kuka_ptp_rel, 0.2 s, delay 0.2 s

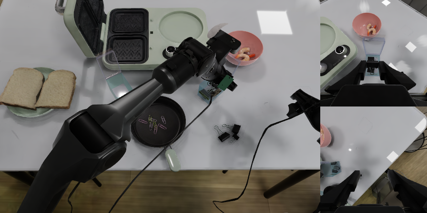R joints -12 72 -51 0 59 41, 248 -338 144, 22 -7 -97, -77 -63 -13, 70. L joints -48 138 -131 -1 51 2, 424 -149 107, 39 -40 -83, -72 -69 0, 29. Camera 17 10 680, 47 0 -88, -1 -100 0

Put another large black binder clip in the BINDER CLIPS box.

R: GRIP(69.6)
L: PTP_REL {A1 -0.04, A2 0.67, A3 0.37, A4 0.01, A5 -0.89, A6 -0.04}
L: GRIP(18.5)
